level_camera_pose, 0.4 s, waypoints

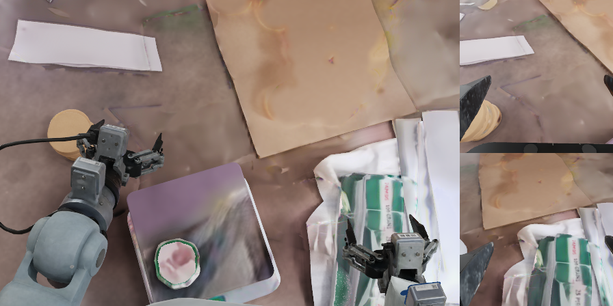R 246 959 186, -5 56 83, 100 -1 7, 101. L -170 967 347, 17 58 79, 97 4 -23, 101. Camera 1192, 0 96 30, 100 0 0
R562740296495556583600499507101 L458742337517558579597504477101

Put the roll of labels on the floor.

L460743329518561577597504475101
